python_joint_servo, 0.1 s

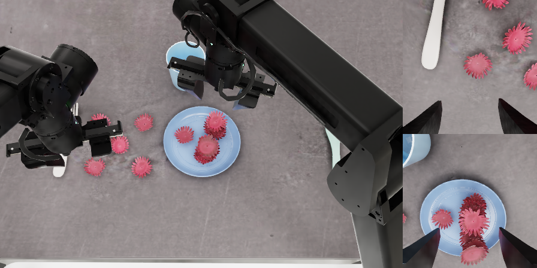R joints 38 126 122 -84 0 55, 340 -36 117, 1 2 -100, -30 -95 -2, 57. L joints -24 89 67 -68 0 -35, 240 199 89, -2 -1 -100, 21 -98 1, 54. Camera -5 6 730, 42 -2 -91, 0 -100 2
right.servo_j([0.661, 2.196, 2.131, -1.473, -0.001, 0.961])
right.gripper.move(0.057)
left.servo_j([-0.416, 1.557, 1.168, -1.195, 0.006, -0.607])
left.gripper.move(0.054)

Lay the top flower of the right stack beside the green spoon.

right.servo_j([0.663, 2.207, 2.128, -1.485, 0.003, 0.964])
right.gripper.move(0.056)
left.servo_j([-0.410, 1.530, 1.153, -1.203, 0.000, -0.426])
